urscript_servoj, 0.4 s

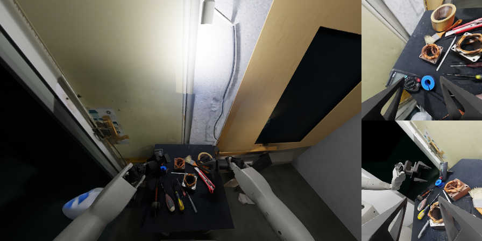R joints -1 -28 18 98 -45 -42 63, 458 -53 167, 1 100 -1, 70 -2 -72, 69. L joints -7 42 -18 -122 -8 39 37, 479 163 131, 56 -45 -70, -82 -46 -35, 77. Torso joints -304. Base. Camera 155 60 750, 76 0 -65, 0 -100 0
servoj([-0.0161, -0.4956, 0.3076, 1.7131, -0.7926, -0.7339, 1.0949]) # right
rq_move(58) # right
servoj([-0.1196, 0.7400, -0.3056, -2.1270, -0.1446, 0.6763, 0.6457]) # left
rq_move(37) # left
set_torso([-0.304])
set_base([0.000, 0.000, 0.0000])

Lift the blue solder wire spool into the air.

servoj([-0.0538, -0.4983, 0.3475, 1.6910, -0.8303, -0.7235, 1.0771]) # right
rq_move(59) # right
servoj([0.0902, 0.8202, -0.4878, -2.0711, -0.2558, 0.6053, 0.8819]) # left
rq_move(55) # left
set_base([0.000, 0.000, 0.0003])
